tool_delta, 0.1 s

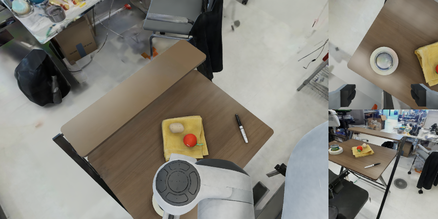R 24 625 49, 2 100 -1, 24 0 97, 76. Camera 812, -1 89 46, 100 1 0

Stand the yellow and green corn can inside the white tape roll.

done
